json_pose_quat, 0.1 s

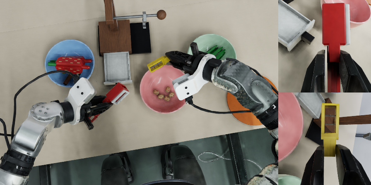R 352 -77 131, 52 65 -55, 53 26 81, 15. L 270 93 72, 20 -80 -56, -83 -44 33, 15. Camera 146 27 816, 19 -2 -98, -12 -99 0
{"right": {"position": [0.352, -0.077, 0.131], "rotation": [0.096, 0.396, 0.786, 0.464], "gripper": 0.015}, "left": {"position": [0.270, 0.093, 0.072], "rotation": [0.358, 0.793, -0.390, 0.302], "gripper": 0.015}}

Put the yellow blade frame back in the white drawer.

{"right": {"position": [0.352, -0.081, 0.131], "rotation": [-0.009, 0.506, 0.700, 0.504], "gripper": 0.000}, "left": {"position": [0.266, 0.133, 0.074], "rotation": [0.290, 0.788, -0.395, 0.373], "gripper": 0.000}}
